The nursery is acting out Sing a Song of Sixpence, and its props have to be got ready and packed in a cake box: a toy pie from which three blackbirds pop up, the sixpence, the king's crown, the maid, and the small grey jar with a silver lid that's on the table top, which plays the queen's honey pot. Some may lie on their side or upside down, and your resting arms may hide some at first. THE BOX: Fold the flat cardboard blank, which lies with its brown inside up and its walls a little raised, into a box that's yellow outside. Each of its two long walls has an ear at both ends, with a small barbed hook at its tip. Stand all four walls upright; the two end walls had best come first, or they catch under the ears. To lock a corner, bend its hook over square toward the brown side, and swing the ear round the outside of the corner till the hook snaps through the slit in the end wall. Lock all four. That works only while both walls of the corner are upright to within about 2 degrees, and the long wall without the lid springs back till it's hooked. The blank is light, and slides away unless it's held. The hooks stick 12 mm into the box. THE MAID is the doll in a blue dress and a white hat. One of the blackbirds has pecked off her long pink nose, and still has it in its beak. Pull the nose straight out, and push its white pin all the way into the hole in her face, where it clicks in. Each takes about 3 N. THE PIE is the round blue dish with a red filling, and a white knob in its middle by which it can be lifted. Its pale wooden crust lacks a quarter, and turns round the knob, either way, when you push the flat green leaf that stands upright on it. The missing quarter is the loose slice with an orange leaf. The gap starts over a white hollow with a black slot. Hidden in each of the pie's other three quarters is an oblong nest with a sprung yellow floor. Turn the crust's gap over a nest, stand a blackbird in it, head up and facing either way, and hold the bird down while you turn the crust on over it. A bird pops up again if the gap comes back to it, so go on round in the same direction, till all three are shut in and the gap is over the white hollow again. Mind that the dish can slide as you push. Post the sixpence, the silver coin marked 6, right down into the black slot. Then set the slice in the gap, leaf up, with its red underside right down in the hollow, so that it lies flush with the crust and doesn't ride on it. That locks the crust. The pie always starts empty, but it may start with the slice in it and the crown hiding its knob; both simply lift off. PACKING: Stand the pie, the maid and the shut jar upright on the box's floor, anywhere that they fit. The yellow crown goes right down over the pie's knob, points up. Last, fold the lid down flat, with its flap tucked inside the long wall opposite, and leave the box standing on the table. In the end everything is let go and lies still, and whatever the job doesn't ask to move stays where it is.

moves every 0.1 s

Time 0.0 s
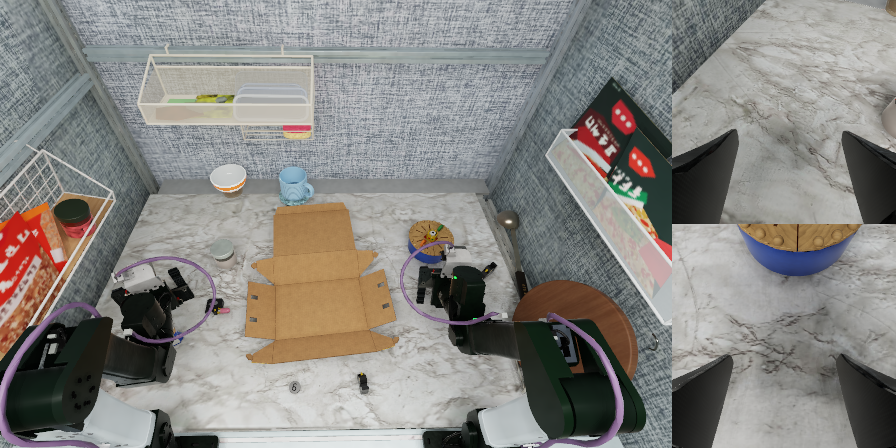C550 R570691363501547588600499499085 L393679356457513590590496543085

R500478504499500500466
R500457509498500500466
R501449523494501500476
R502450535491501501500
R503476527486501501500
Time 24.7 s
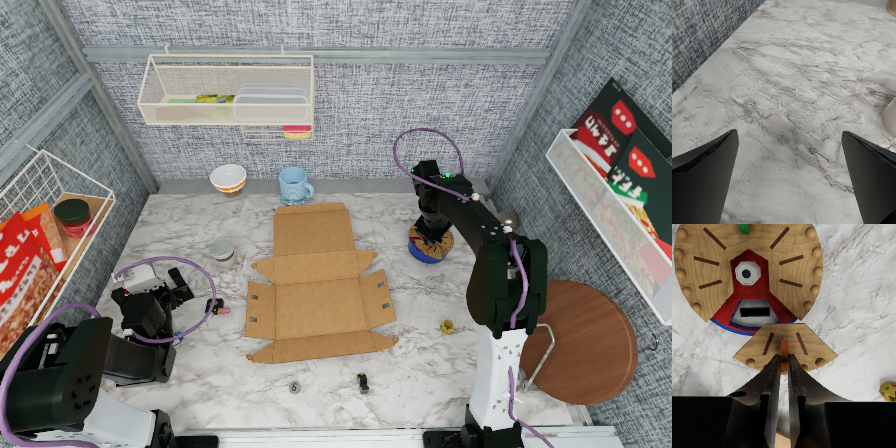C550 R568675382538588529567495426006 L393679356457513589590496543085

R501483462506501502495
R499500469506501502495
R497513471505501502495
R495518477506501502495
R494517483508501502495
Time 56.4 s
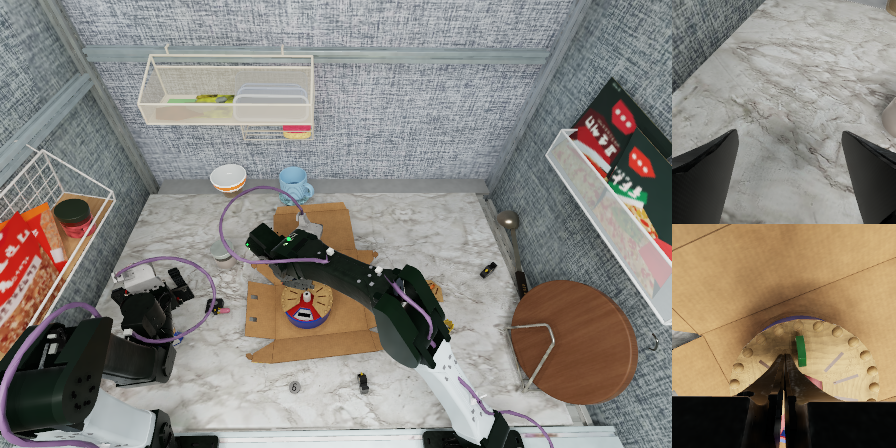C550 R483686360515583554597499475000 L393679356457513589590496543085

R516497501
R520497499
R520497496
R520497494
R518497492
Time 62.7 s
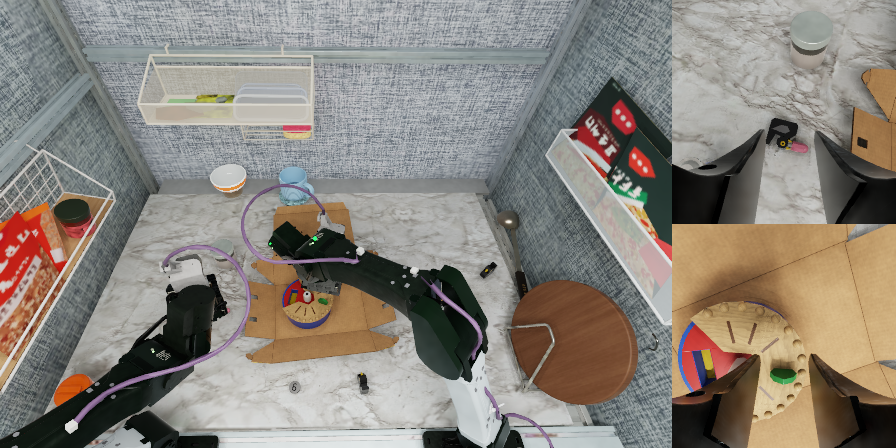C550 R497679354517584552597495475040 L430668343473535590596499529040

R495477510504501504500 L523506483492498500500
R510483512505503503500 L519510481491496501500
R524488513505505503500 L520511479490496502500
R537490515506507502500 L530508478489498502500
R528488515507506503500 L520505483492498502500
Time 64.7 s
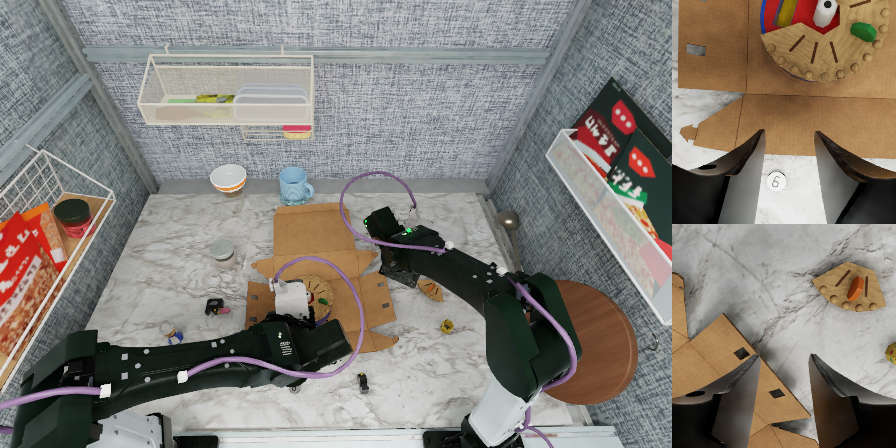C550 R547680360535581547586493449040 L482677321490568572599499515040

R530493519509505500500 L522507481491502504500
R529491521510505500500 L520507480491502504500
R530491522510504500500 L521507479490502504500
R539493521510506500500 L530507476490504504500
R532492520509505500500 L521507479491503504500
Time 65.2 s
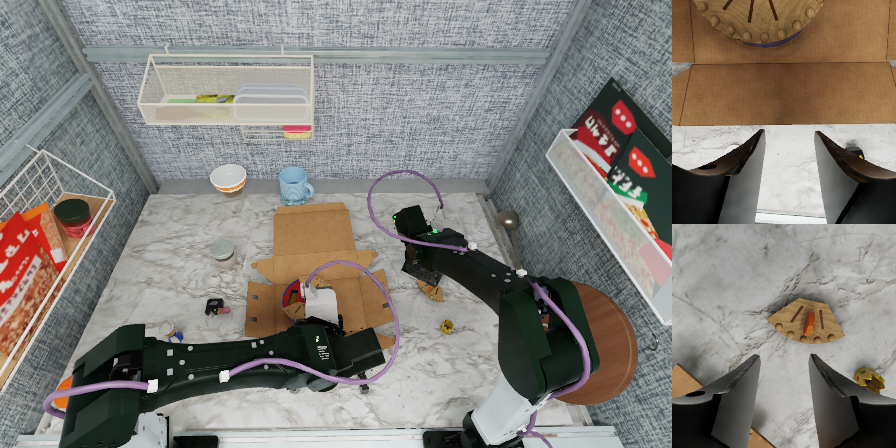C550 R562681363541579545580493441040 L497679315495575566599497511040

R531491520509505500500 L519508479491503505500
R530491521510504500500 L519507479491503505500
R537493521510505500500 L529506477490504504500
R531493519509504500500 L520507479492503504500
R530492521509504500500 L518508478491503505500
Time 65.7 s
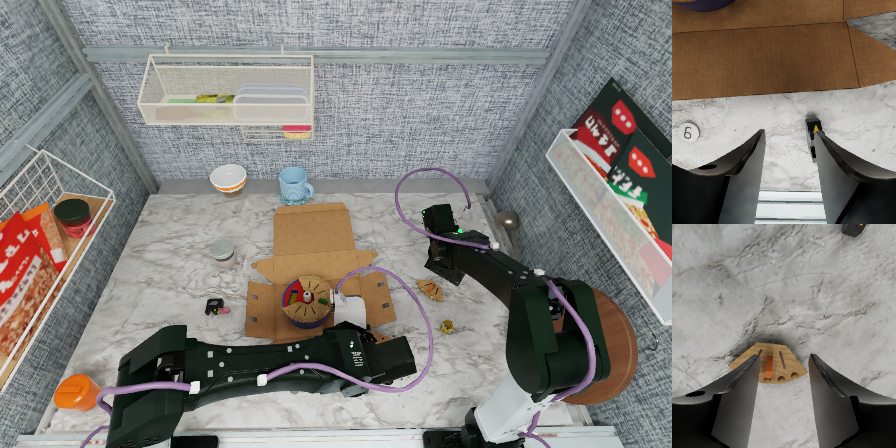C550 R577682365546577543574492433040 L509681309500581558600496506040

R529492522510503500500 L519508478491503505500
R536493523510504500500 L528508476490504505500
R531495520509503500500 L519508479492503505500
R531496520508503500500 L503507484494502507500
R531498521508503500500 L490504490496501507500
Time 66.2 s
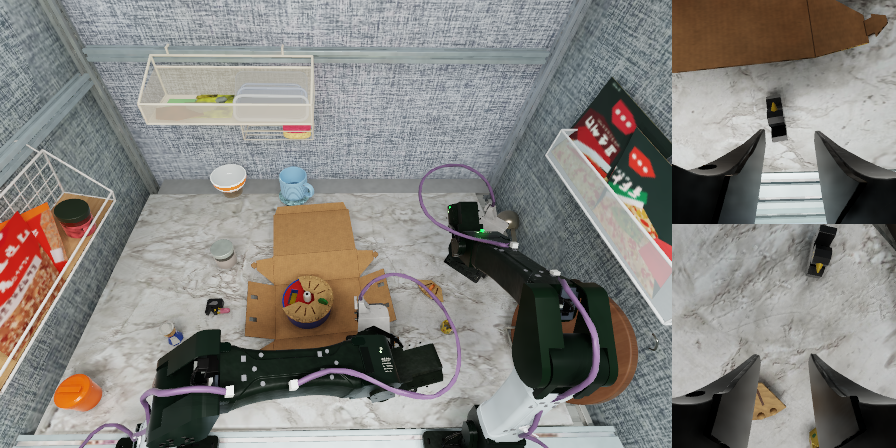C550 R589681367550575543569494428040 L520683304503586551600495503040

R536500522508504500500 L488501494498500507500
R532501521507503500500 L490501495499500506500
R527501522506502499500 L490501496499500506500
R521499523507501499500 L491501496499500505500
R520496524508501499500 L491501496499500505500
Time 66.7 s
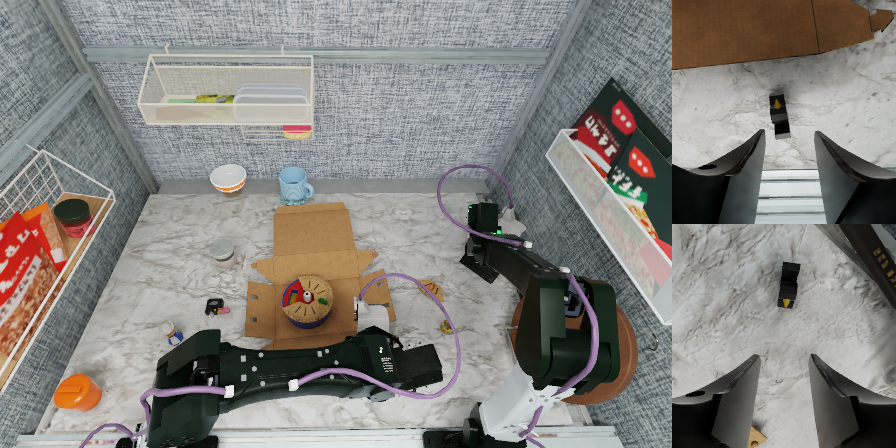C550 R601684367553575539565494424040 L520683303502586551600496503040

R521494525509501500500 L491501496499500505500
R518492525509501500500 L491501496499500505500
R514491526509500499500 L491501497500500505500
R512492525509500499500 L491501497500500505500
R511492524508500499500 L491501497500500505500
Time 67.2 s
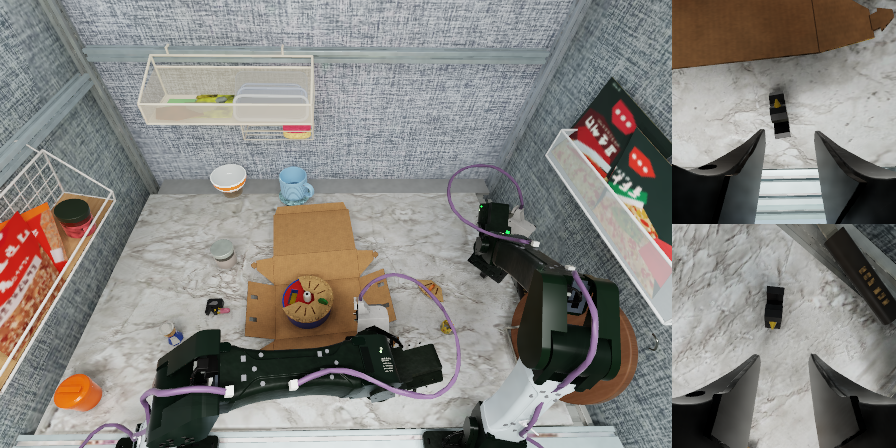C550 R606684368555574539563494422040 L520683303502586550600496503040

R513493524508500499500 L491501497500500505500
R513492524508500499500 L491501497500500505500
R510493523508500499500 L492501497500500505500
R507492522508500500500 L494500498500500504500
R505492522508499500500 L496500498
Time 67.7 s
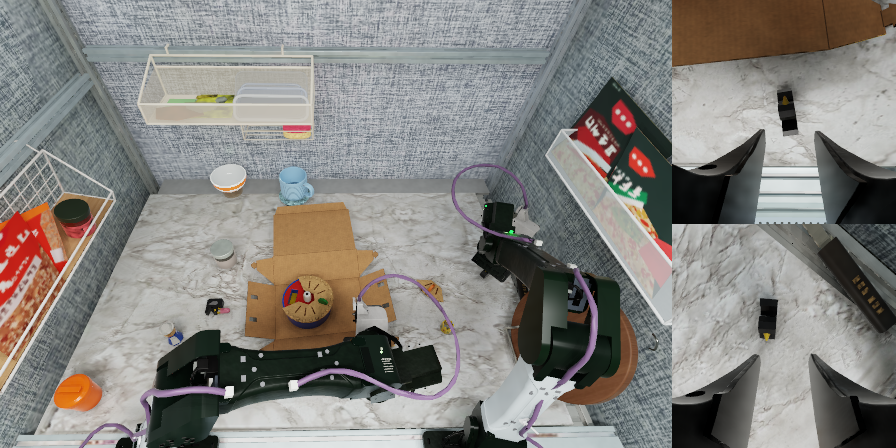C550 R608684369555574538562494421040 L518683303500587550600499503040

R504491522508499500500 L498501499
R504492521508499499500 L498501500
R504492521508499499500
R504492521508499499500
R504492521508499499500
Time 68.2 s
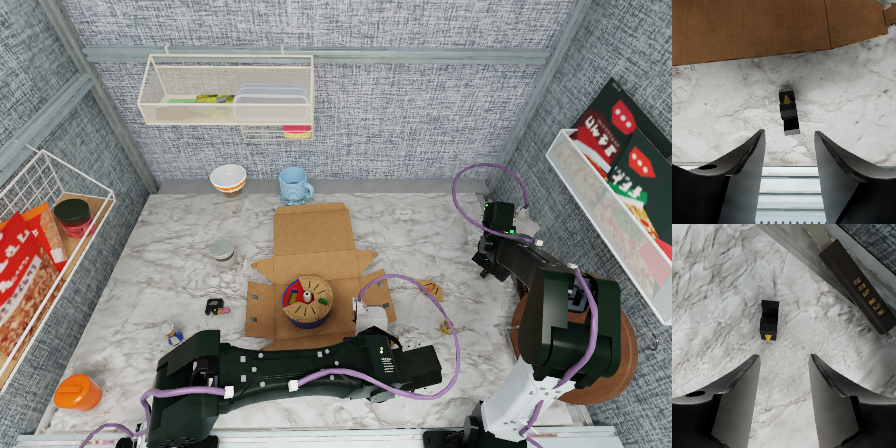C550 R609684369555574538562495421040 L518683303499587550600499503040

R504492520507499499500
R504493520507499499500
R504493520507499500500
R504493520507499500500
R504493520507499500500
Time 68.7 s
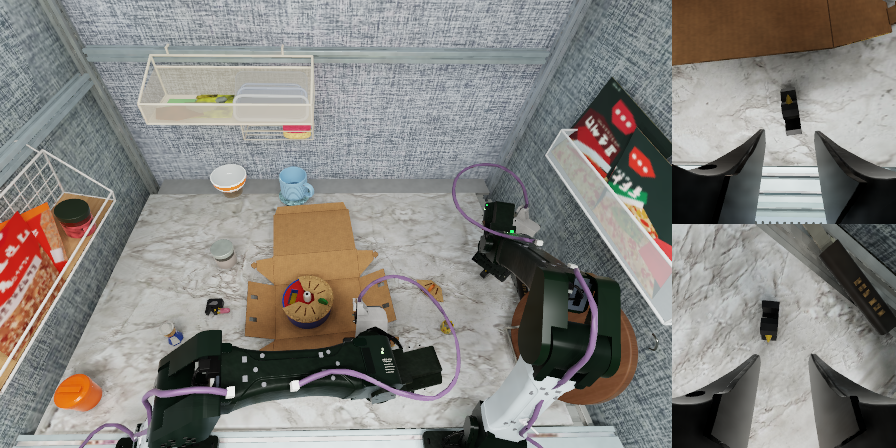C550 R609684369555574539562495422040 L517683302498587550600500503040

R504492520507499499500
R504492520507499499500
R504493520507499499500
R504492520507500499500
R504493520507500499500
R504492520507500499500
R504493520507500499500
R504493520507500499500
R504493519507500499500
R504493519507500499500
R504492520507500499500
R504492520507500499500
R504492520507500499500
R504493519507500499500
R503493519507500499500
R503494517507500500500
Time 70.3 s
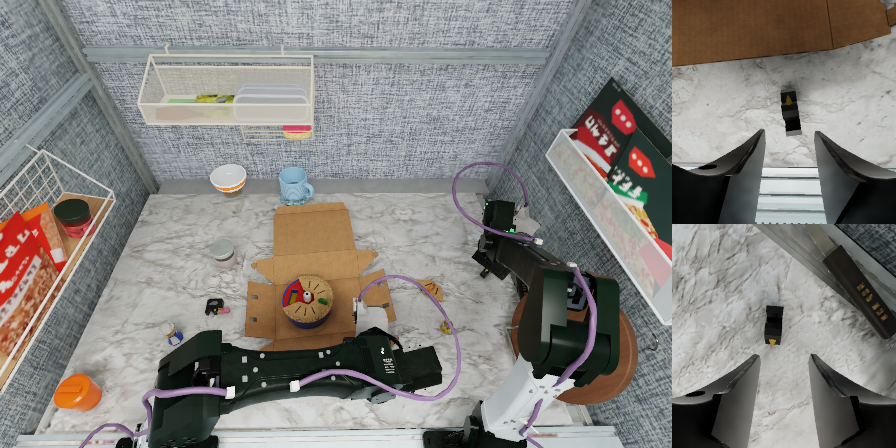C550 R609684371555573539562495422040 L517683303498587550600500503040

R503494515506500500500
R503494514506500500500
R502494514506500500500
R502494514506500500500
R503494514506500500500
R503494514506500500500
R502494514506500500500
R502494514506500500500 L500502500500495500500
R502494514506500500500 L500505501500490500500
R502494514506500500500 L499509502500487500500
R503494514506500500500 L497512503500485501500
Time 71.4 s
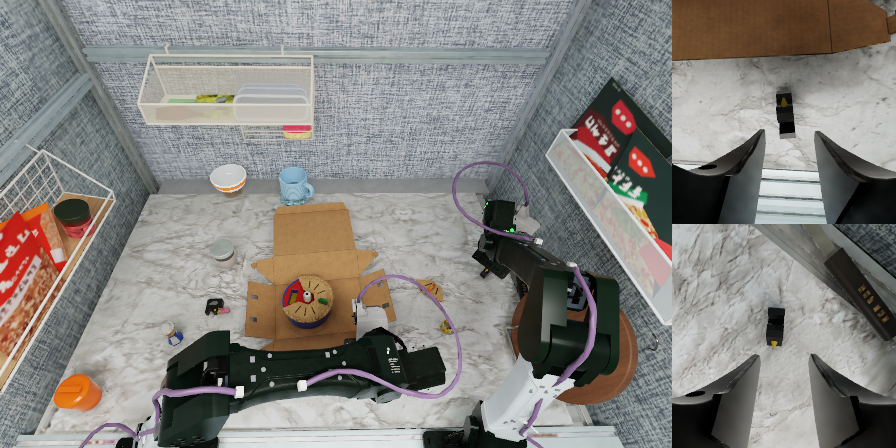C550 R609683372555573540562496422040 L519685303495587550599500510040

R502495513505500500500 L495516503500489501500
R502497509504500500500 L496516504500492500500
R501498505 L495516504500496500500
R501499504 L494514504
R501499503 L494516505
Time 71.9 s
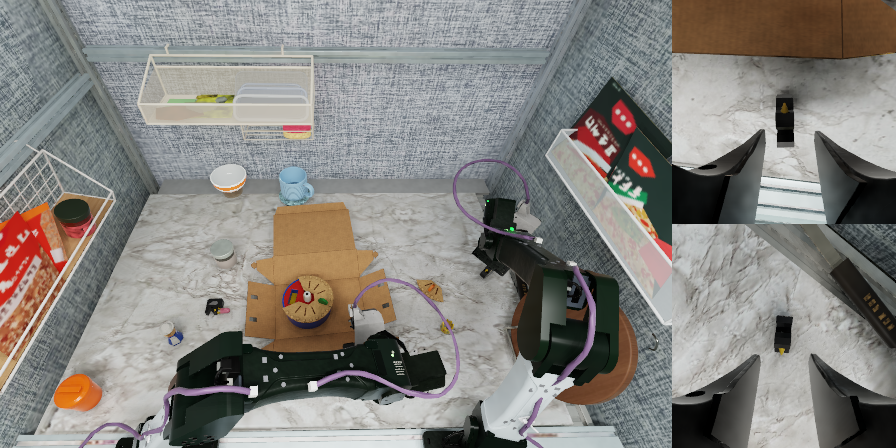C550 R609683374556572542562498422040 L519689303492587549599499517040

R501499503 L495516505
R501500503 L494517505
R501500503 L494515504
R501500503 L494515504
R501500503 L495515504
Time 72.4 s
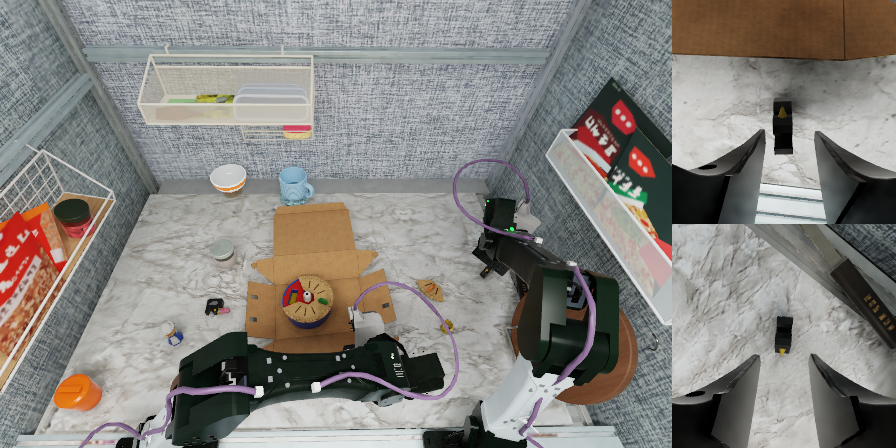C550 R609682374556571543562499422040 L519691303493587549599499517040

R501500503 L494515505
R500500502 L493513504
L493510504
L493508504
L493507504
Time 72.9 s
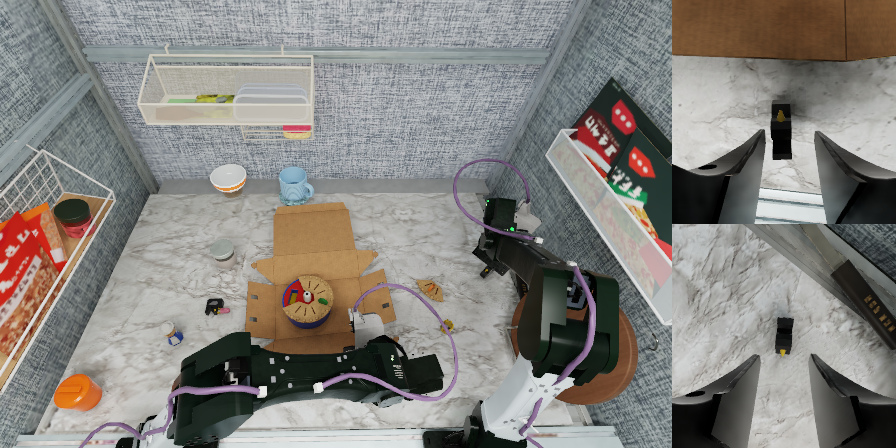C550 R609682374556571543562499422040 L519693303493587550599499517040

L492507504
L492508504
L492507504
L492507504
L492507504
L492507504
L492507504
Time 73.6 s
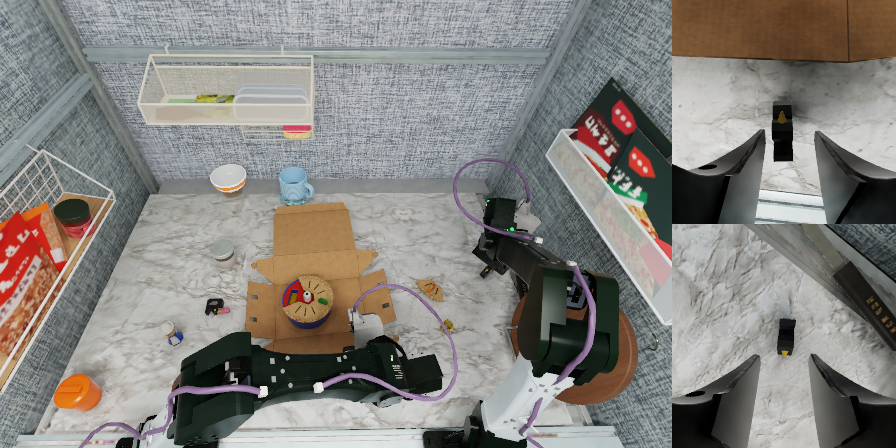C550 R609682374555571543562500422040 L518694303492587549599499517040

L494506504
L497503502
hold
hold
L499501500500500501460
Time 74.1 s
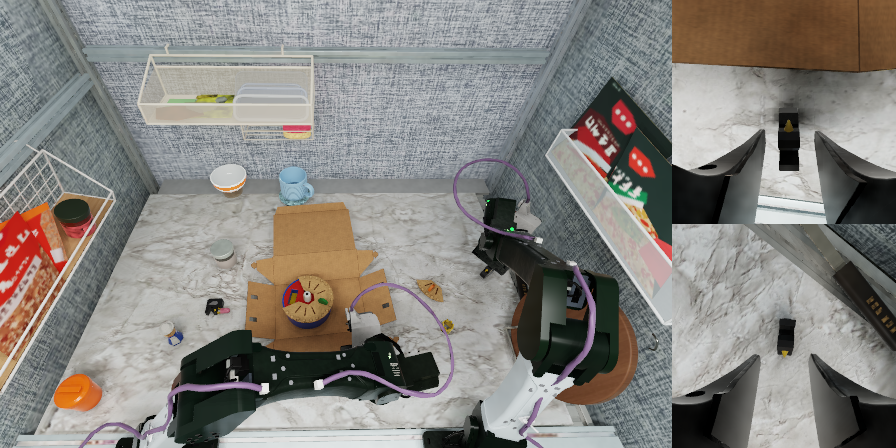C550 R609682374555571543562499422040 L517695304491587549598500518032

L499501499500500501460
L499501499500500501475
L499500499500500501484
L499500500500500501484
L499500500500500501484
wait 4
L499492500
L500483500
L499474502
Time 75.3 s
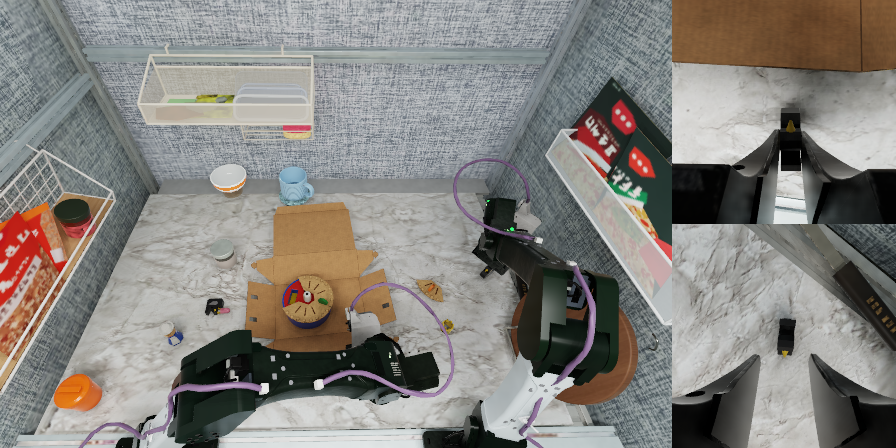C550 R609682374555571543562500422040 L517694304490587549598501518016

L498467504500501498490
L485461515500504496490
L473453526500506494490
L463443538501509490490
L462439542501511487490
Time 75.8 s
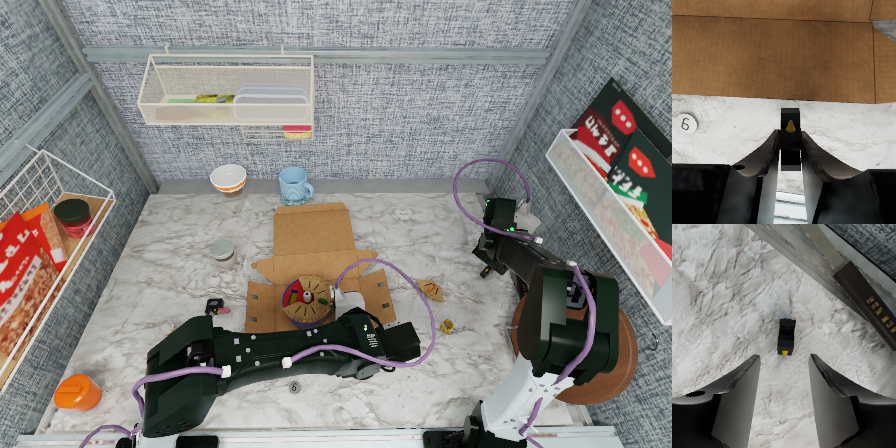C550 R609682374555571543562500422040 L506683313491586550599501517016

L470450537501513487490
L477462530500515488490
L483473525499515490490
L494482514498514492490
L494483517499513490490
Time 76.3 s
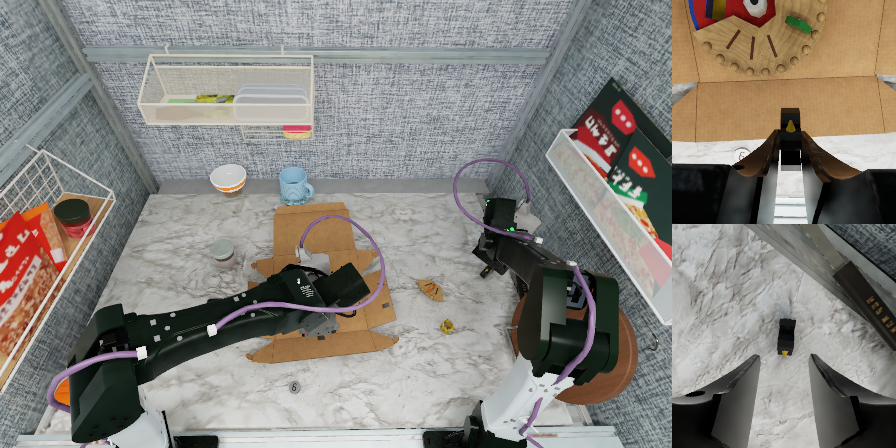C550 R609682374555571543562500422040 L493672327501587550599494509016

L492483521500513489490
L486482526500513488490
L485482532501513487490
L489486534502514486490
L490491533503515486490
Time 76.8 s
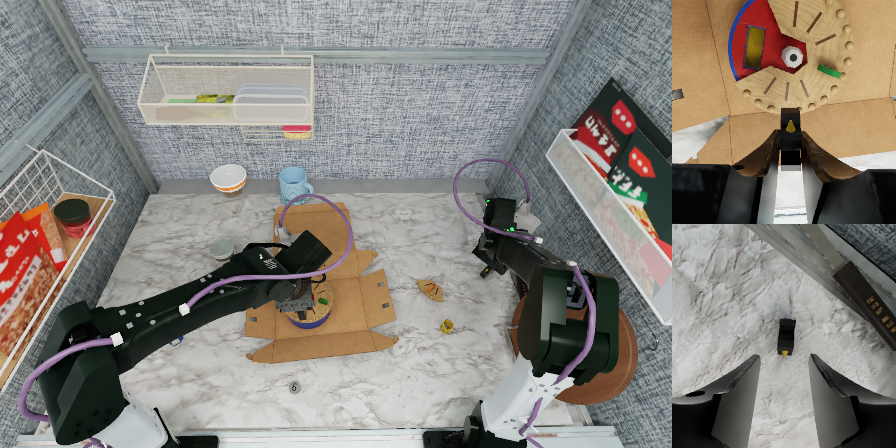C550 R609682374555571543562500422040 L482671338508588547599489503016

L500491523503514488490
L501491524504514487490
L503490525505514487490
L502493526505513487490
L500494526505511488490
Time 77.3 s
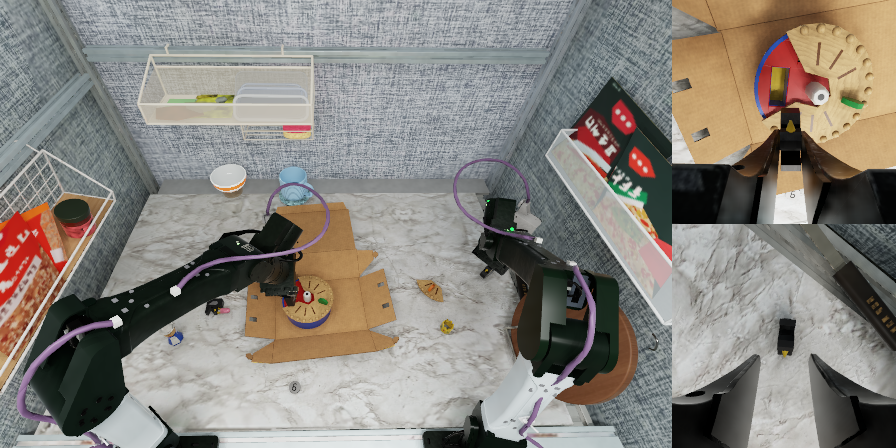C550 R609682374555571543562500422040 L474673348517588545599483496016

L505494521505511489490
L509498515504510490490
L512503511503510491490
L512505508503508492490
L512503507503507493490
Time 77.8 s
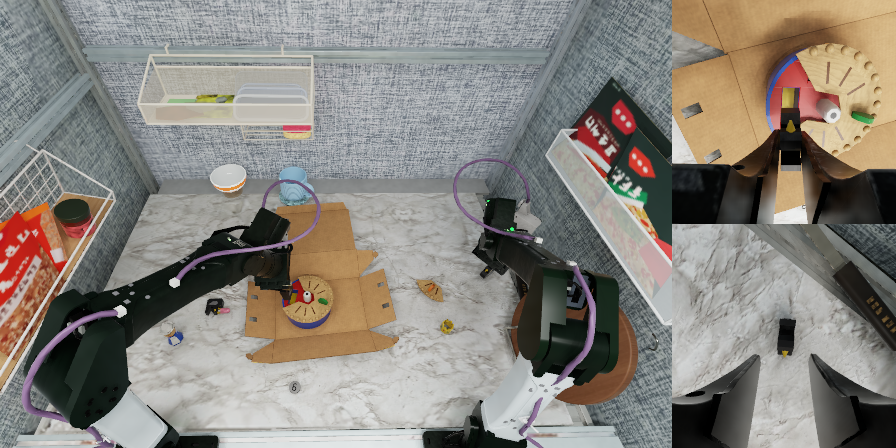C550 R609682374555571543562500422040 L472676352521587545598480491016

L512501507504506493490
L513500507504505493490
L513502506504505493490
L513503505503505493490
L513500505503505493490
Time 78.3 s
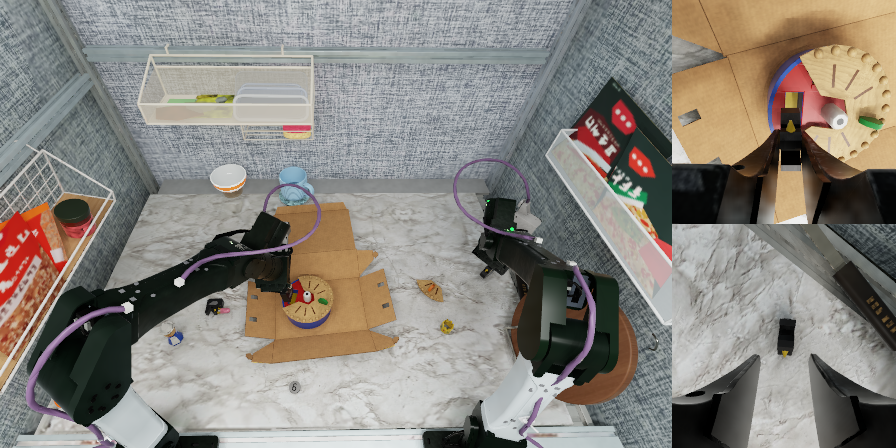C550 R609682374555571543562500422040 L472679352522587545598480490016

L512496506503505493490
L512494506504504493490
L512493505504504493490
L512493505504504493490
L512493504503504493490
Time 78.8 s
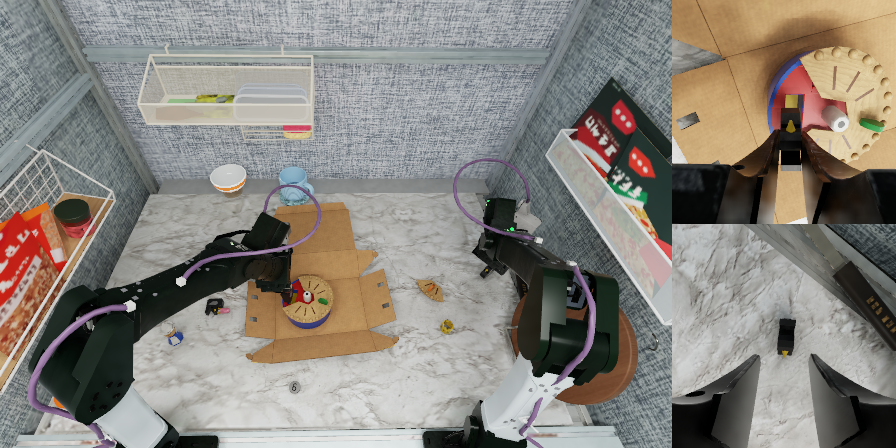C550 R609682374555571543562500422040 L472680352523586545597480490016

L512493504503504493490
L512493504503504493490
L512493504503504493490
L512493504503504493490
L512493504503504493490
L510493504503504494490
L507494503503503496490
L504495502502502498490
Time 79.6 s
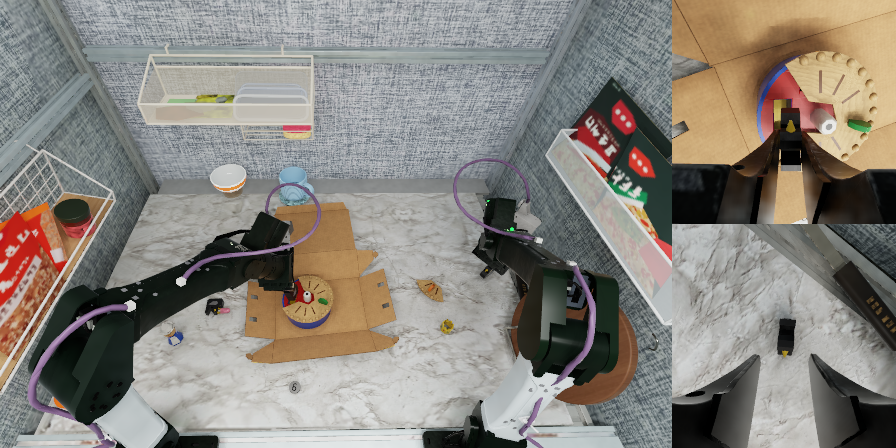C550 R609682374555571543562500422040 L475679353528585545596476487016

L502496501
L502496501
L502496501
L502496501
L502496501
L502496501
L501496501
L501496501
L501497501
L501497501
L501497501
L501497501
L501497500
L501497500
L500497501
L500497501
L500500502
L500502503500501499490
L500505503
L500507502
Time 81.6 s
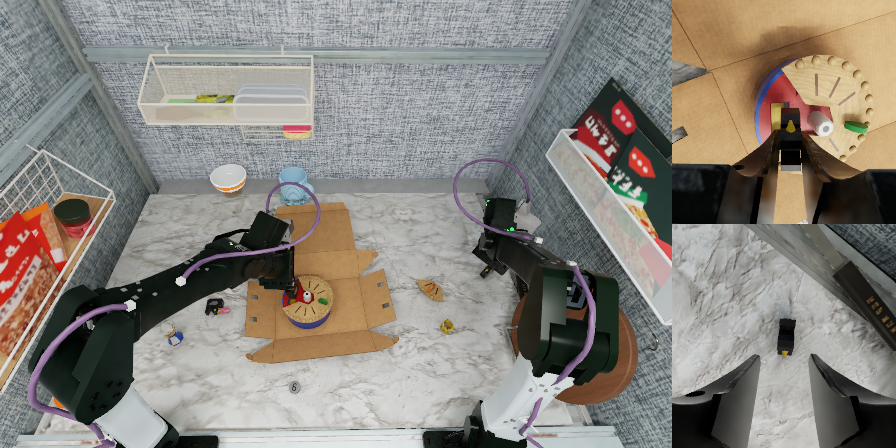C550 R609682374555571543562500422040 L475678354530584546595474485016

L500510501
L499513499
L499513499
L499511499
L499508499
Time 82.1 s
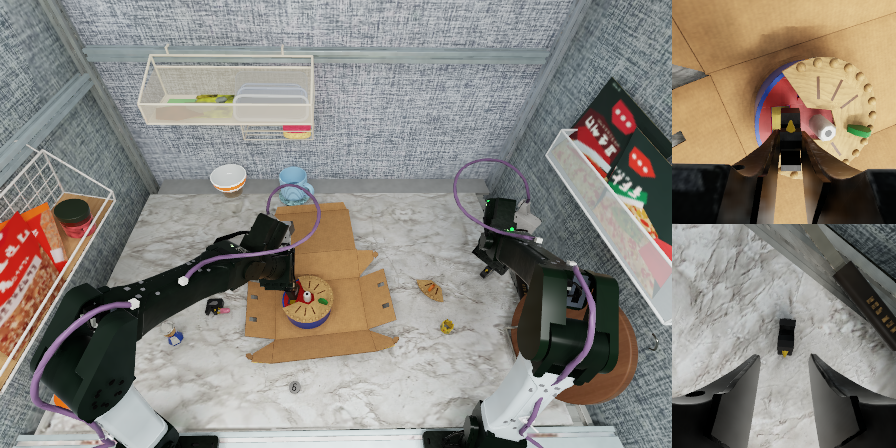C550 R609682374555571543562500422040 L476680354530583546595474485016

L499508498
L498508496
L498508495
L498508496
L499508498
